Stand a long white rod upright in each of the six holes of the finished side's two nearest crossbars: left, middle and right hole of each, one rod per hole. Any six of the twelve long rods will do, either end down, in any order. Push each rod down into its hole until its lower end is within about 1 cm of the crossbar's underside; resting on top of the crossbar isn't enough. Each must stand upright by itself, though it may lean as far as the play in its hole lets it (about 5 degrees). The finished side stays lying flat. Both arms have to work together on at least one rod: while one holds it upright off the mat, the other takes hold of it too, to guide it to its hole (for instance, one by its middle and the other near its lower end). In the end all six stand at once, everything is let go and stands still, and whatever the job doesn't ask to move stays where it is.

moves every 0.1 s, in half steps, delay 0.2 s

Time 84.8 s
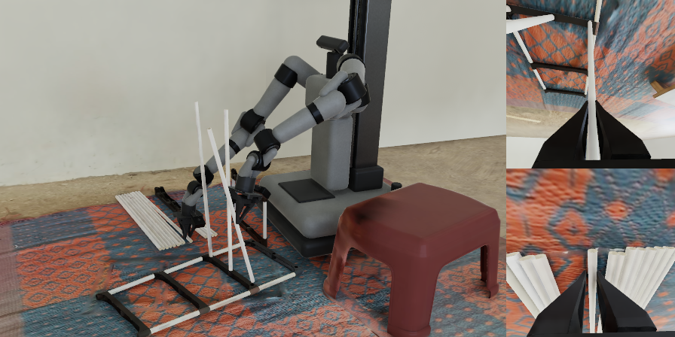C520 R435738713492599493416490447016e498631753 L488672609478594475575500433011e569575635

R500504511 L501504499
R500504511
R500502511
R500502511
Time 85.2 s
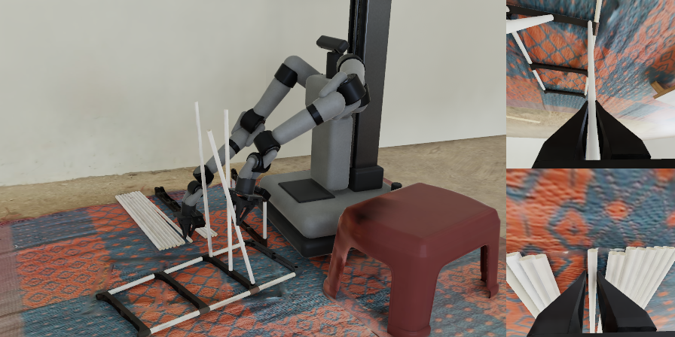C520 R435738713492599493416489447016e498631753 L488672609478594475575499433011e569575635

R500504511
R498504510
R500504508
R500502506
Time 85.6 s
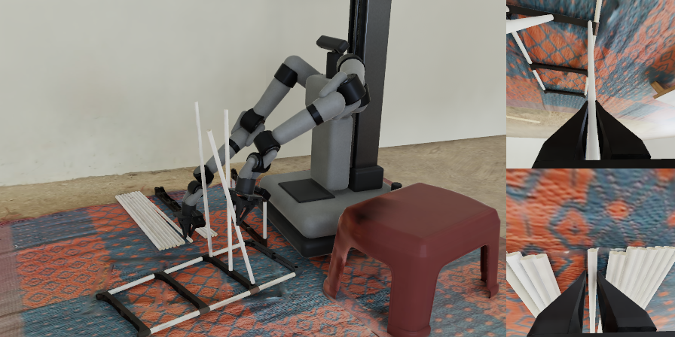C520 R435738714492599493416489447016e498631753 L488672609478594475574499433011e569575635

R503502506
R503502506
R501504507
R498504507
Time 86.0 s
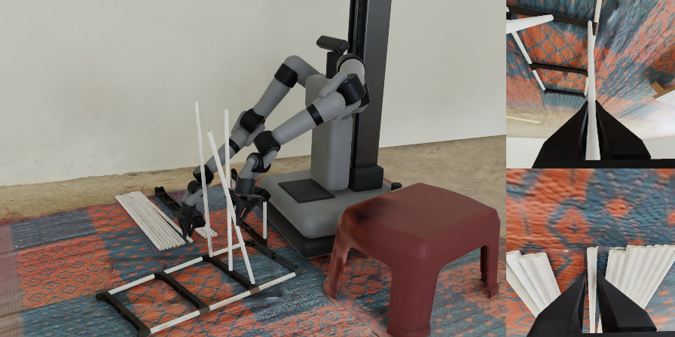C520 R435738714492599493416489447016e498631753 L488673609478594475574499433011e569575635

R498502507
R503502503
R504502502
R501502504
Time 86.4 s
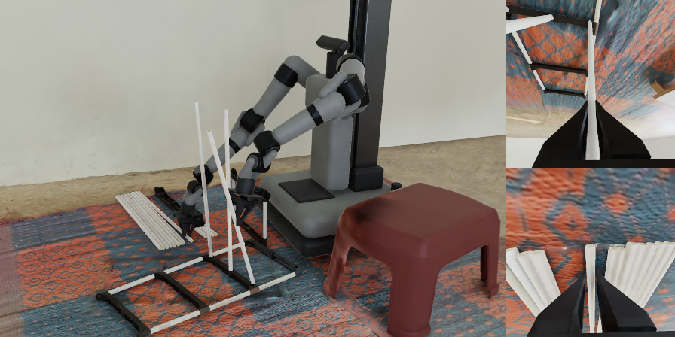C520 R434738714491599494416489447016e498631754 L488673609478594475575499433011e569575635

R501502504
R500502506
R500502506 L499502501
R501502504
R501502504 L500506500
R500502506 L500508500
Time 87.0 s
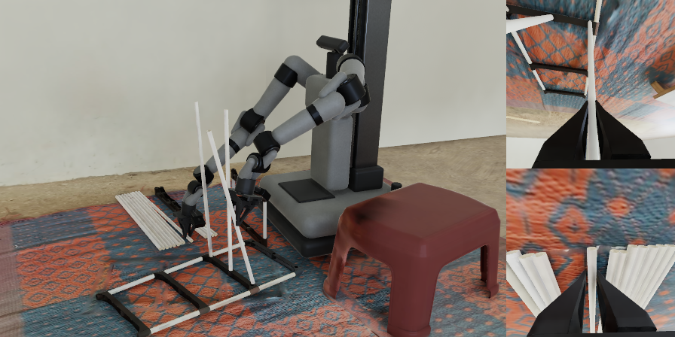C520 R435738714492599494416489447016e498631753 L488673609478594475575499433011e569576635

R500504506 L500510500
R500502506 L499510501
L500506500
R504502502 L501504501
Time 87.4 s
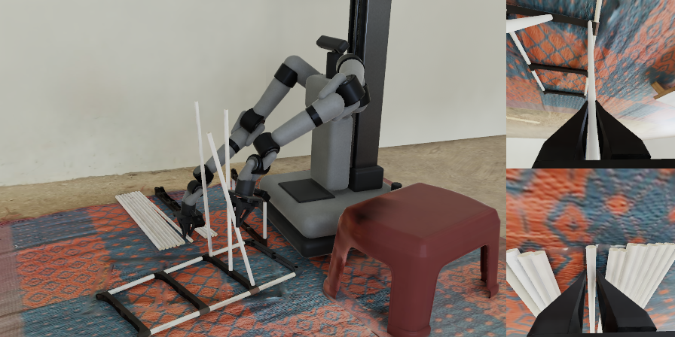C520 R434738715491599494416489447016e498631754 L488674609478594474575499433011e568576634

R503502503
R501504504
R500502506
R500502503
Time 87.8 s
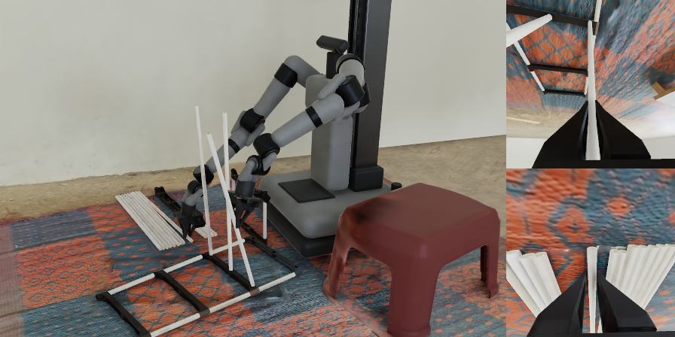C520 R435738714492599494416489447016e498631753 L488675609478594474575499433011e568577634

hold
hold
hold
hold
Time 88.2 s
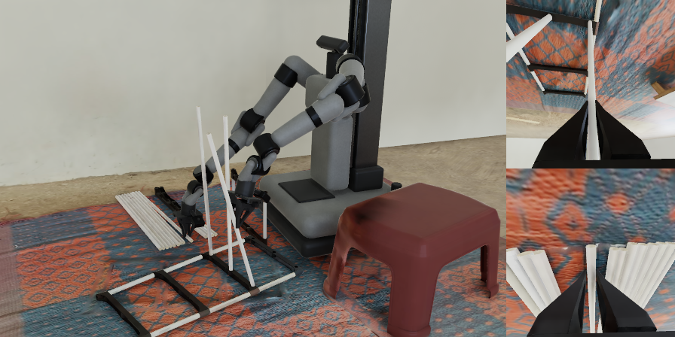C520 R434738715491599494416489447016e498631754 L488675609478594474575499433011e568577634

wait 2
L497502500
L496502498
L496504498
L494506500
L494508500
L496510501
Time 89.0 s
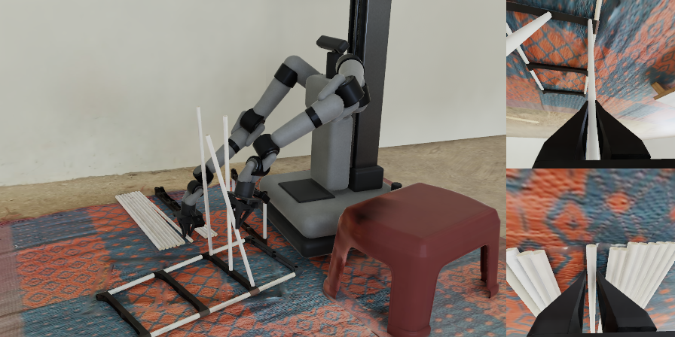C520 R434738715491599494416489447016e498631754 L487675608478594474575500434011e568577634

L497508503
L498506504
L498504507
L500502506
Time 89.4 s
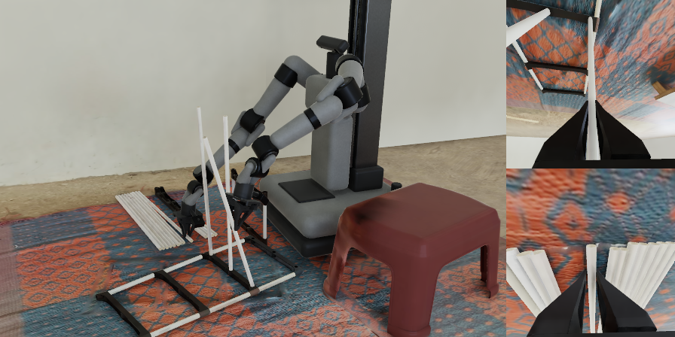C520 R434738715491599494416489447016e498631754 L486676607477594474575500434011e567578634

L500502506
L500502506
L500502503
L500502503
L500502506
L500504506
L500502506
L498502504
L498502504
R500498500500498500500 L500504506
R499496499500496500500 L500506506
R499496499500496500483 L507504513497502503490
R497496500500498500483 L513502523494502505490
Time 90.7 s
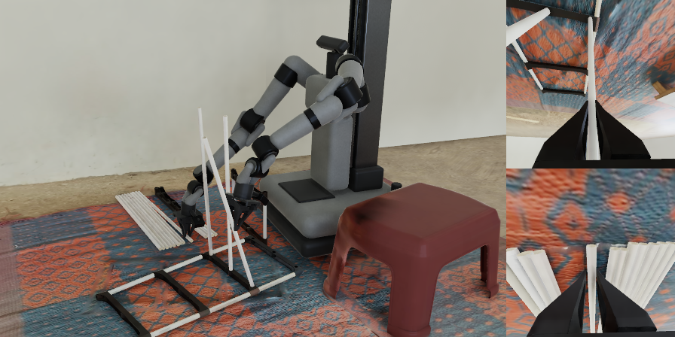C520 R434738715491599494416490447016e498631754 L486676607477594474575500434011e567578634

R496490498498498504490 L526498533488502508490
R496490498498500504490 L534496536484500512490
R491482505500502503490 L540498542483502514490
R490472507 L543500542481500515490
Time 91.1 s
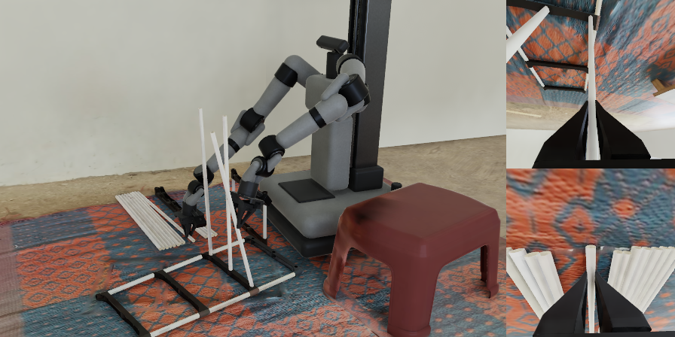C520 R436738715493600494417491445011e498630754 L489675611471590467575500434011e572575634

R491448514 L540502539481500515490
R487422518500502508490 L536502538481500515490
R471394516496502507490e475434590 L525498523484500512490
R463382521491502505490e478432587 L517496515488498508490
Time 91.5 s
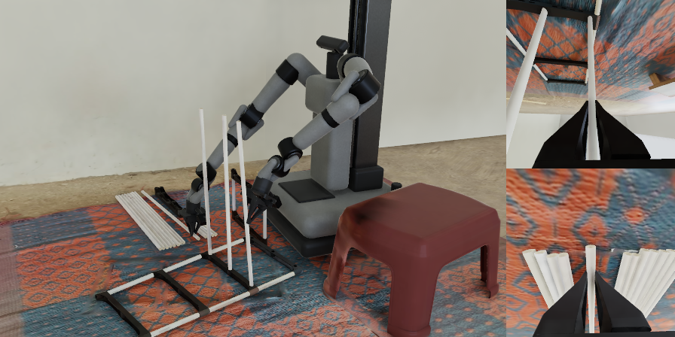C520 R441735716496600495417494445011e496625759 L496676619460581456574500433011e579573634

R468386530489504500490 L508496503493498504490
R474392530489504497490 L501494499
R477418519492502497490 L502494496
R481442509494500500490 L502494496
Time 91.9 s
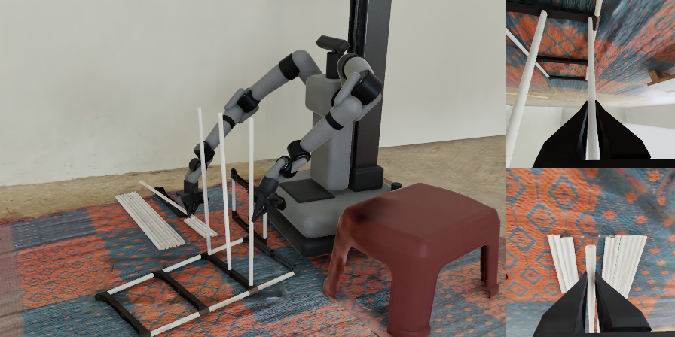C520 R438715718497599487416491447011e493613774 L499676623456576452574500433011e581573634

R489468502 L502494496
R493482496 L500496494
R490488498 L500496494
R490488498 L502496496
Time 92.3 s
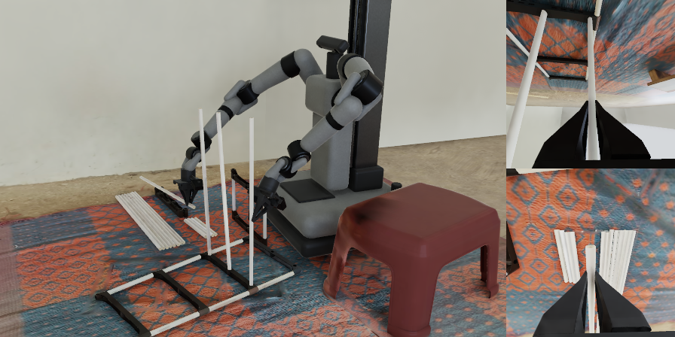C520 R437707720499599485415491447011e492608779 L499676623456576452574500433011e581573634

R490488498 L500496494
R490488498 L502498496
R492490497 L502498496
R494494497 L502496496
R499498499 L500496494
L502498496
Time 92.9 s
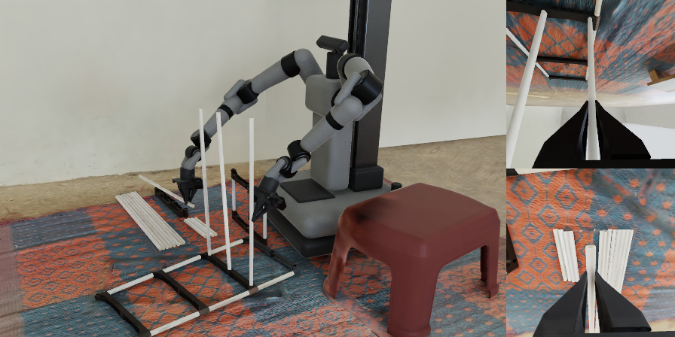C520 R436706720498599484416490447011e492607779 L499676623456576452574500433011e581573634

L502498496
L502496496
L502496496
R503478497496500498490 L503498497
R507460496492500497490 L506498497
R513410493485502492490 L506504497
R521374494478504488490 L504512499
R523354492475506488490 L503508497497500500538
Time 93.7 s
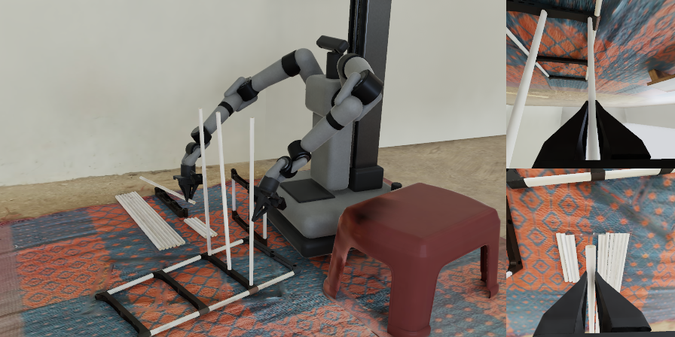C520 R438700718501598479415490448011e493603783 L499676623456576452574500433011e581573634

R521354496473508489490 L503502497497500500538
R524356494472510488490 L514496512499500499530
R526356492472512488490 L520486525499498499510
R527356491471512489490 L531468565499510499500
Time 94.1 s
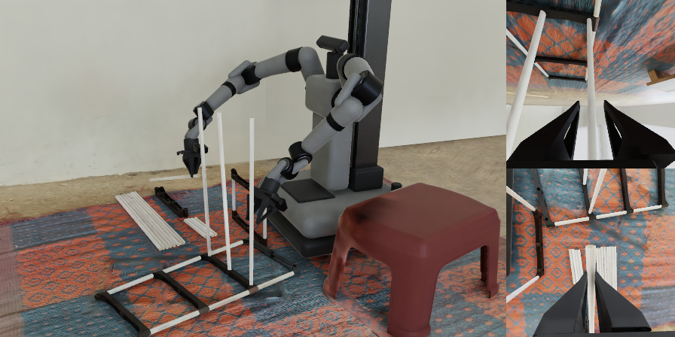C520 R444672715509591461412489454011e497590794 L500677623456575451574500433042e582573634

R529358490471512489490 L530446587497520500500
R530360488468510489490 L517438600499536499500
R532360487466510488490e540466545 L501436595499548499500
R536360483464508488490e540472542 L489434593499552501500e550476516
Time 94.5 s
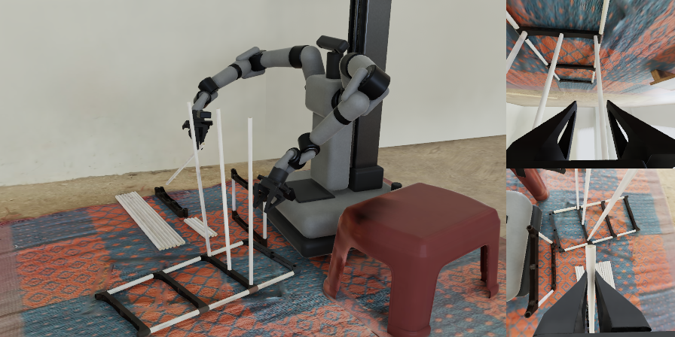C520 R452643712514579440408488463011e504579804 L506671639452576457566499425048e588569636

R540364481462508486490 L486434596500554500500e542482513
R543374482458506482490 L480438596500554500500
R546370476455504482490 L477438593499554499500
R543382476452504482490 L470432597499554501500
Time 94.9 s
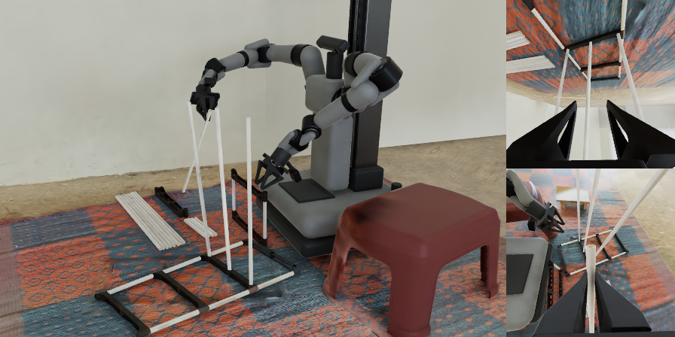C520 R460615707518558421405490471011e512572811 L505660659441578478534499406048e595564640

R543398476451504480490 L470430600500556500500
R549402476457504480490 L479434600499556499500
R556400472460504480490 L479430597499556499500
R557400471467504485490 L491448572499542499500
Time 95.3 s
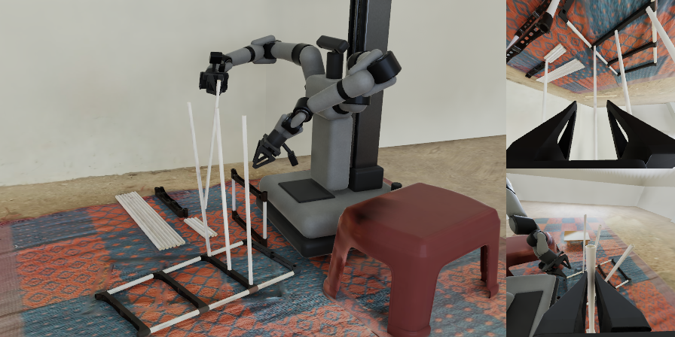C520 R470591701522525406403495476011e517569816 L500647678438578502496500400048e594560642

R553404475472502488490 L499464542499526499500
R536432486486500494490 L485488522499510499500
R522458491 L457492518e450486511
R507480496 L430496522e422488513
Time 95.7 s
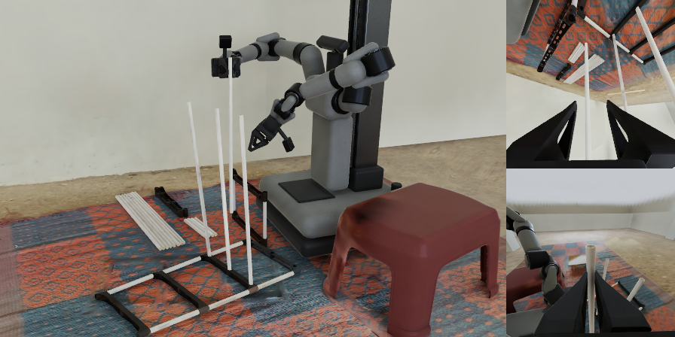C520 R481572696522500402402501478011e521567817 L498638691441579518470500405048e589556644

R503492497 L421500524
L434496523
L464504517
L487506507500498497460
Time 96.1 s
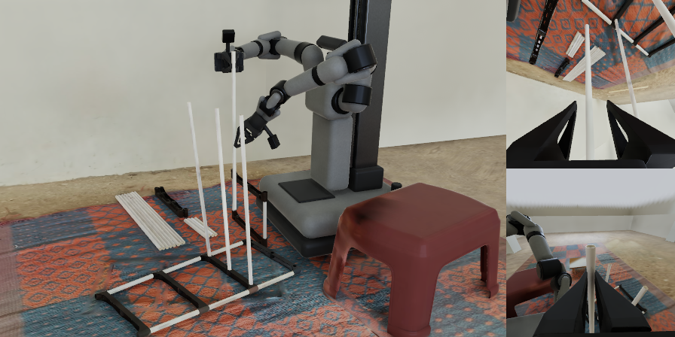C520 R483568695522500403403501478011e522566817 L485637695440578519469499405048e577555645

L490500498499498499460
L497498497499498499467
L497498497500498500488
L497498497499498501490
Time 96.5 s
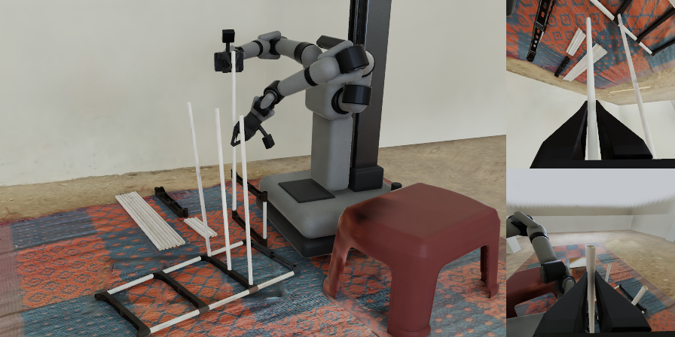C520 R483568695522500402402501478011e522566817 L482638697441578519469500405012e572555646

L497498497497500500490
L499500496497500500490
L497498497
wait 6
R501500501500500500530
R501500501500500500530
R500500500500500500524
R500500500500500500505
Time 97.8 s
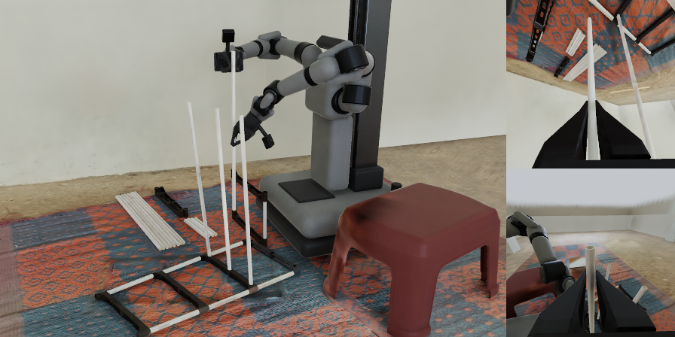C520 R483568695522500402402501478025e522566817 L482638697441579518469499405011e572555646

hold
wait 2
R495506518
R489510538
R470554556 L501508501500504497490
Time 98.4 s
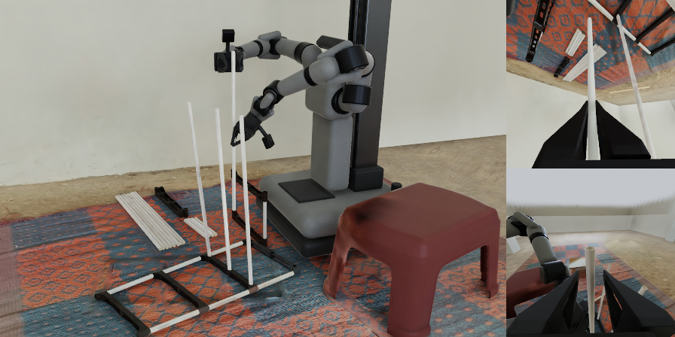C520 R483568695522500402402501478039e522566818 L482638697441579518469499405011e572555646

R454602562 L503516503500506494490
R445644541508502500500 L505536511498516489490
R443648521515502505500 L508554517493526484490
R452644499528498512500 L512562522493530481490
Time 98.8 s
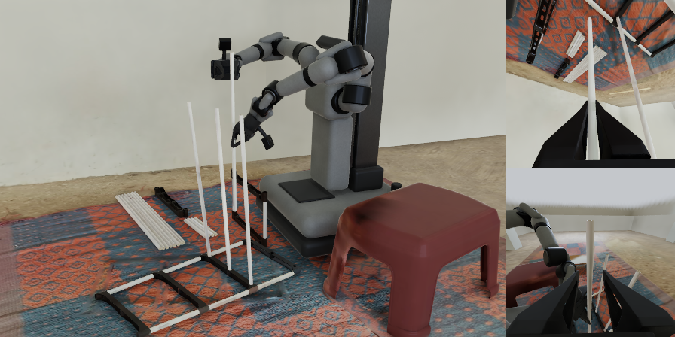C520 R478580705522501403403499478039e524568820 L482640697443580519467499406011e570556646

R456644492539494518500 L516564523493528481490
R452642490545494521500 L521564522491528481490
R449640487545496521500 L525566523491528481490
R447638490543496523500 L522554520493524484490
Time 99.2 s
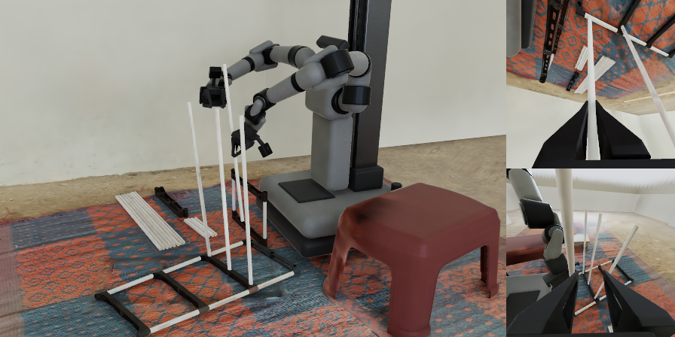C520 R467609706522525406403493476039e515576816 L483650700457587524450498414011e561559647

R444636490543494523500 L519542518493518487490
R442638497545496521500 L504534516496510493490
R443636498545494521500 L491534520
R446636504543494520478 L493532513
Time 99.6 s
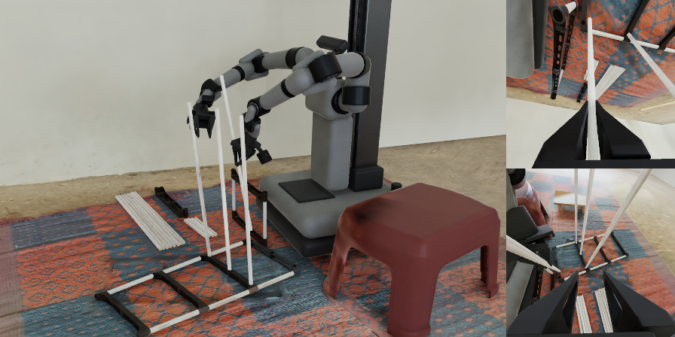C520 R454637705516557420406486471039e505584808 L485659703468592524438499422011e553563650

R445638508543494520478 L498528507
R449640515546494520489 L499520501
R450640517546494520500 L500518500
R458640517546492520500 L501512499
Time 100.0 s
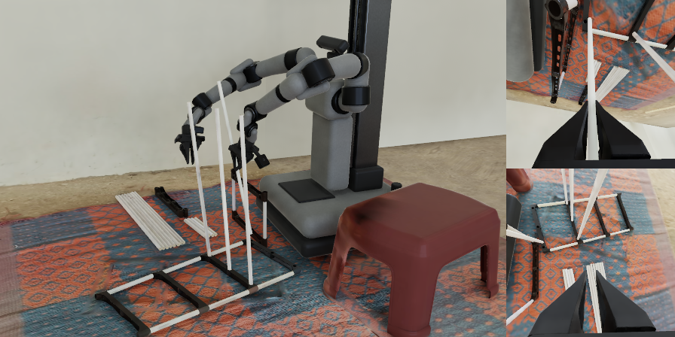C520 R440663708506581442409481463016e497592797 L484664705470592525437500422011e548566651

R464644517546492520500 L501506499
R478648509545494518500e487574419 L500504497
R487652501543494520500e496582408 L500504497
R503652489528494512500 L501504499
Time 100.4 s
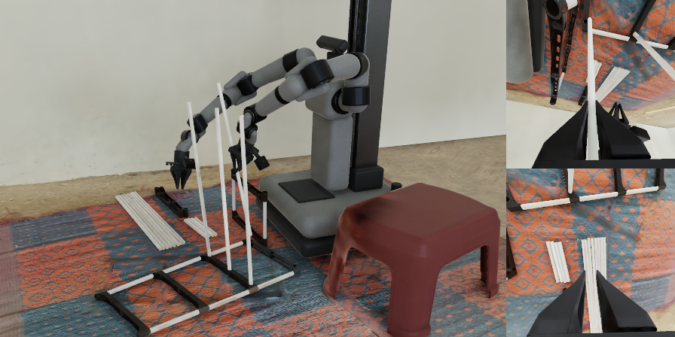C520 R429690714493596473414480454016e492602782 L484666706470592525437500422011e548567651

R509646480515496508500 L501504499
R513624482 L501504499
R516602482 L501504499
R513566482 L501504499
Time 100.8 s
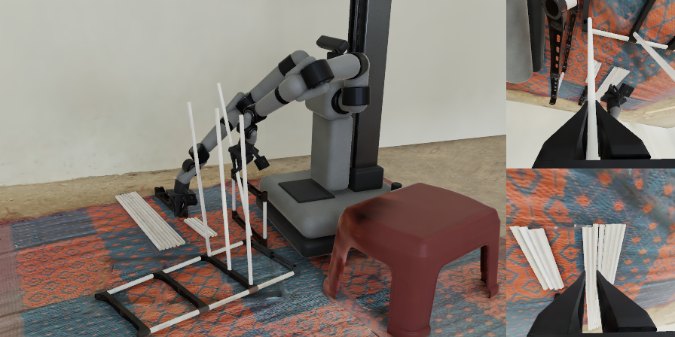C520 R427719715484598491416482449016e493618764 L484666705470592525437500422011e548567651

R516544485 L501504499
R512520486 L501504499
R510510493
R506506500
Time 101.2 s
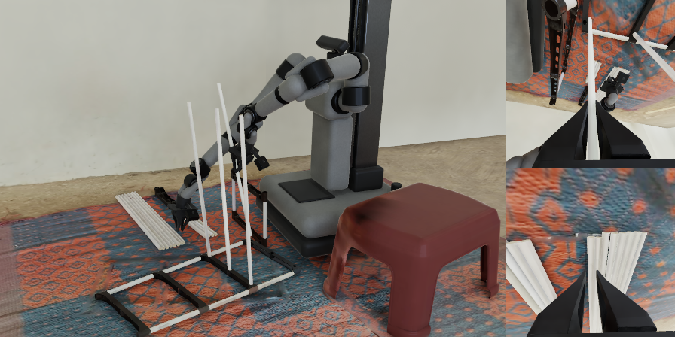C520 R428731713484598491416482449016e496625753 L484666705470592524437500423011e548567651

R503504500
R504504499
R504504499
R503504500
R504504499
R503504500
R504504499
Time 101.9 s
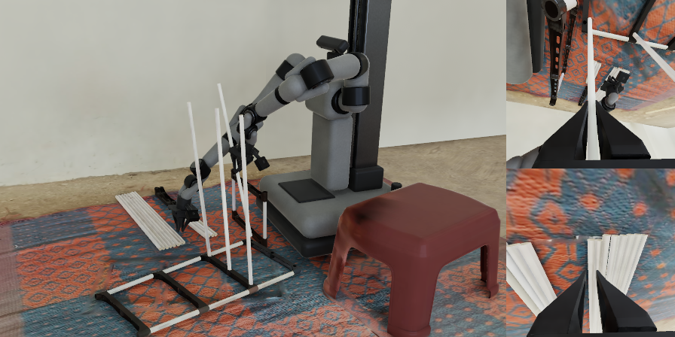C520 R428731713485598491416482449016e496626753 L484666705470592524437500423011e548567651

R504504499
R504504499
R504504499
R504520499 L507502504
R506534500 L511502509
R516534499 L511502509
R519530493 L508502512
R506520489 L508504514
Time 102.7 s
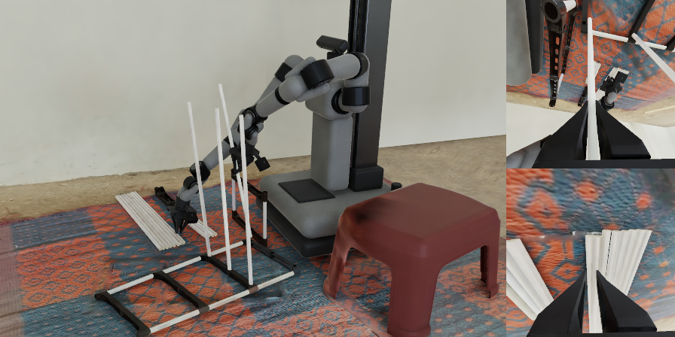C520 R428734714484598492416482449016e497630753 L485667705469592524437499423011e547567651

R500500500500500500500 L500500500
R500500500500500500500 L500500500500500500490
R491482505
R497486506 L503500503
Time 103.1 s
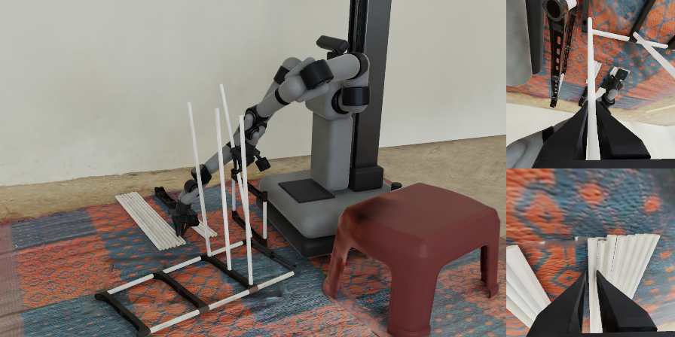C520 R428736713484598490416481449017e499634754 L485667706469592523437498423011e547568651

R484486512e492482494
R488496514e495490494
R498502504
R500498494
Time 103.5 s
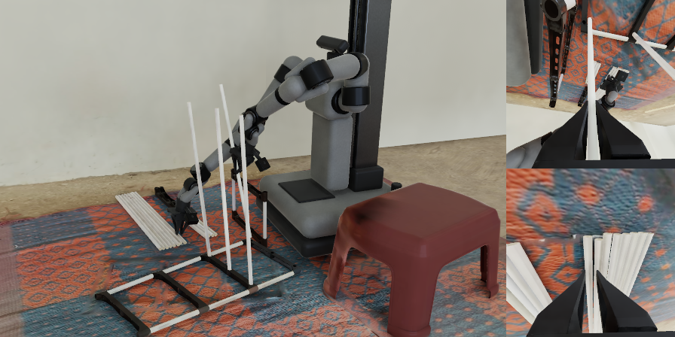C520 R427734714484598491416481449017e498632754 L485667706468592523437497423011e547568651

R503500497
hold
hold
hold
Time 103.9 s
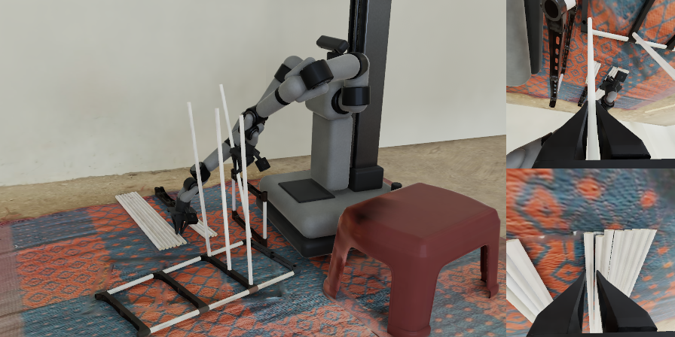C520 R427734714484598492416482450017e498631753 L485667706468592523437498423011e547568651

R501502499 L505500506
R501504501 L511500512503500497490
R506506503 L508504514
R508506506 L500510511
R511508509 L500512508
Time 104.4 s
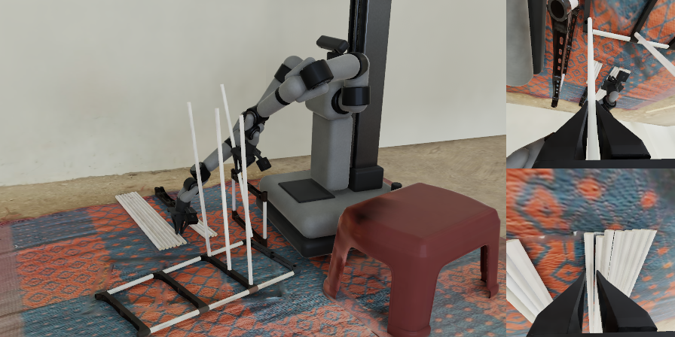C520 R427735714483598491416481449017e498631753 L486667707469592523437498423011e547568651

R502504511503502497500 L498512504
R500502511 L497512500
R503502509 L497510500
R507504504503500497500 L499510501
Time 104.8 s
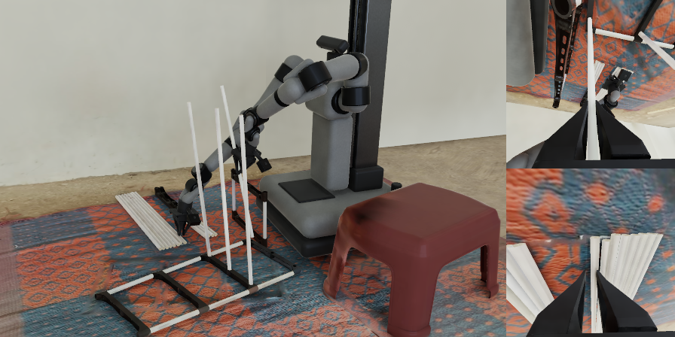C520 R429736715484598491416482449017e498630753 L486669709469592524436499423011e546569651

R505504509 L497510500
R508504509503500497500 L497512500
R507504507 L499508499
R501502504 L499504499
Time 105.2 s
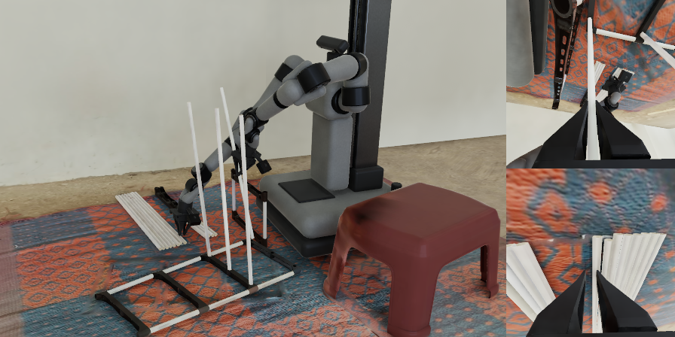C520 R430736715486599492416484449017e497630753 L486671709470592525437500423011e545570651

hold
hold
hold
hold
hold
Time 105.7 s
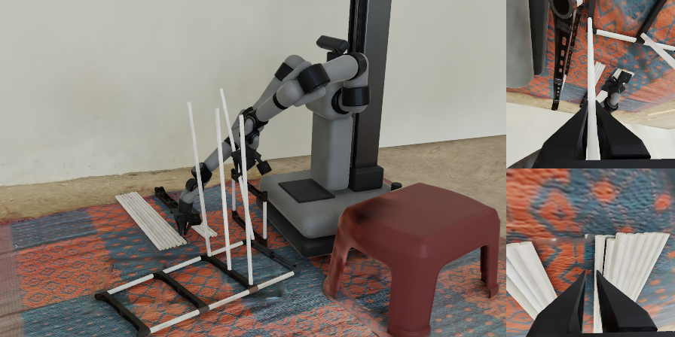C520 R430736715486599492416484448017e497629752 L486672709470592525437500422011e545571651

hold
R493486507
R487474510 L500502500
R480466511
R479466492498498504500 L501504501
R488476484497496506500 L501504501
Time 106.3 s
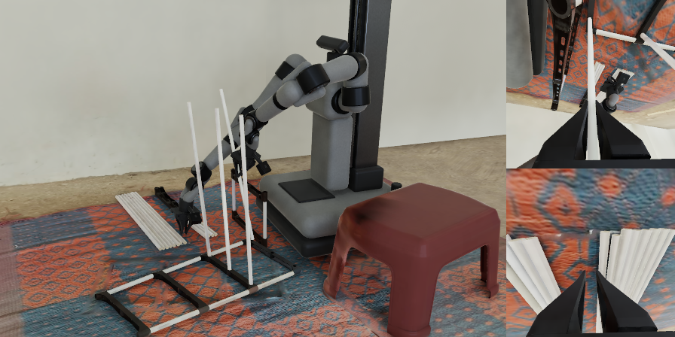C520 R430735718488599494415486449017e497627751 L486672709470592524437500422011e545571651

R497482473496496504500 L500504500
R498486480 L499504499
R496488484497498503500 L500504500
R495488489
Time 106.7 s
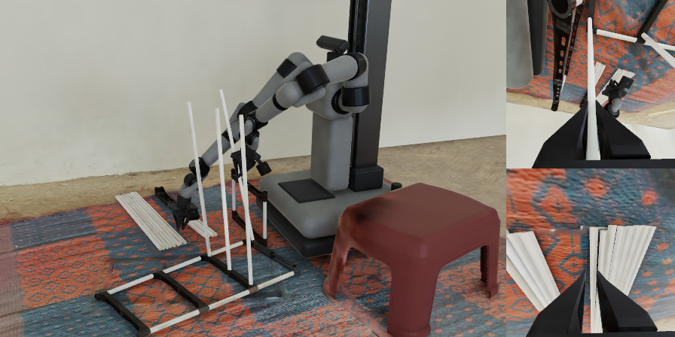C520 R428731716485599493416484448017e496622749 L486672709470592525437500422011e544571651

R499498493 L500504500
R497504494 L500504500
R497506497 L499506499
R501508504 L500504497
